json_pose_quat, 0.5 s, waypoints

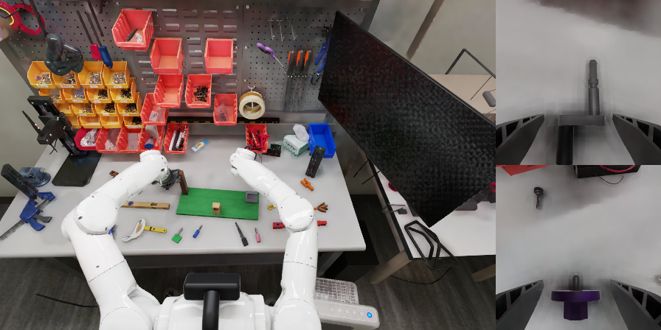R 663 -108 37, 48 -17 -86, -32 -95 0, 64. L 622 292 30, 42 7 -91, 29 -95 6, 64. Camera -81 -61 1046, 62 -2 -78, 0 -100 3
{"right": {"position": [0.663, -0.108, 0.037], "rotation": [0.044, 0.952, -0.157, 0.259], "gripper": 0.064}, "left": {"position": [0.622, 0.292, 0.030], "rotation": [0.001, -0.964, -0.152, -0.217], "gripper": 0.064}}

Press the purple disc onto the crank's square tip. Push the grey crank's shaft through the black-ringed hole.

{"right": {"position": [0.663, -0.108, 0.027], "rotation": [0.043, 0.952, -0.157, 0.258]}, "left": {"position": [0.624, 0.289, 0.018], "rotation": [-0.007, -0.963, -0.152, -0.221]}}
